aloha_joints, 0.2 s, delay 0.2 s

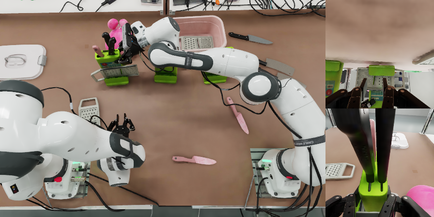R joints 26 83 67 -45 -28 147 -55, 520 267 187, -6 81 -58, 99 10 4, 49. L joints -64 18 -23 -157 87 103 4, 236 249 82, 92 10 -37, -12 99 -2, 31. Camera -45 29 1035, 32 1 -95, -1 -100 -1
[-1.111, 0.322, -0.402, -2.737, 1.511, 1.806, 0.073, 0.37, 0.448, 1.452, 1.162, -0.792, -0.496, 2.568, -0.956, 0.58]

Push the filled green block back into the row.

[-1.111, 0.322, -0.402, -2.737, 1.511, 1.806, 0.073, 0.38, 0.474, 1.487, 1.142, -0.726, -0.401, 2.552, -1.014, 0.10]
